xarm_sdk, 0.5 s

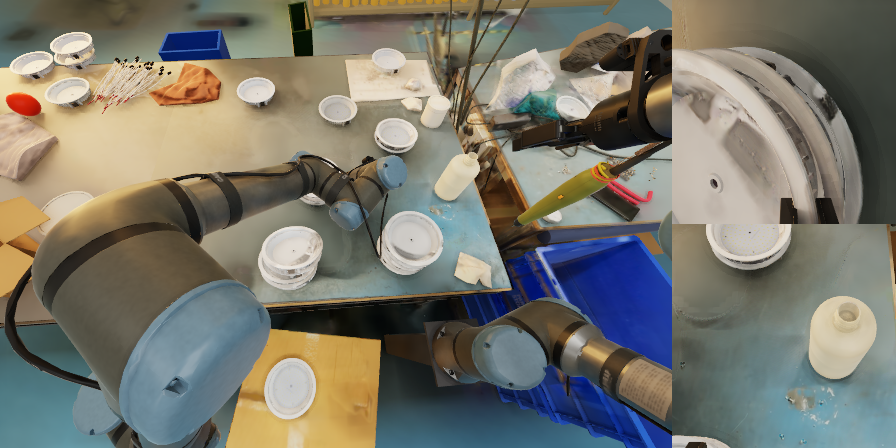R 372 -436 426, 48 3 -87, 3 -100 -2, 87. L 507 -58 84, 40 37 -84, -68 -49 -54, 11. Camera 67 -12 766, 42 -7 -91, -7 -100 4
right.set_servo_cartesian([371.5, -435.5, 426.3, -178.7, -29.0, 0.9])
right.set_gripper_position(845)
left.set_servo_cartesian([507.2, -57.7, 83.9, -147.0, 3.2, -52.0])
left.set_gripper_position(111)

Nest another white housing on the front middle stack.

left.set_servo_cartesian([500.0, -63.7, 99.8, -147.0, 3.3, -52.0])
left.set_gripper_position(341)
